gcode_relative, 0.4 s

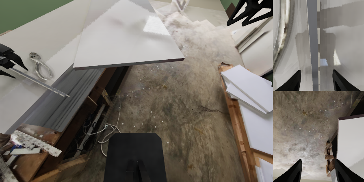R 555 -310 393, 34 0 -94, 0 100 0, 49. L 479 522 215, -1 1 -100, -90 44 1, 47. Base. Camera 222 27 513, 50 -3 -87, 0 -100 3

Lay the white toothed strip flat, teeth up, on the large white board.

T2 G91 G1 X0.0 Y0.4 Z0.0 A-0.2 B-0.1 C0.4 S0.0
